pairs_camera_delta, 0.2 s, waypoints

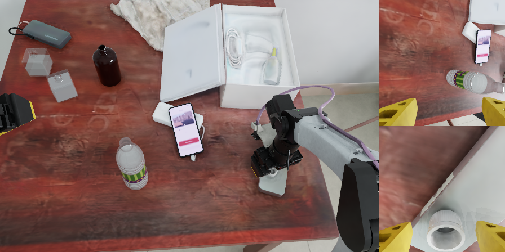R 223 112 851, -4 50 87, 93 -31 22, 58. L -331 -10 596, 36 1 93, 88 -33 -33, 59. Camera 830, 4 -51 -86

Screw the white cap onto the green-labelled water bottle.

R: position x=+4 y=+10 z=+3 rotation rx=-0.4 ry=+0.0 rz=+0.1 grip=+1 | L: position x=+0 y=+0 z=+1 rotation rx=+0.1 ry=+0.0 rz=+0.2 grip=-1
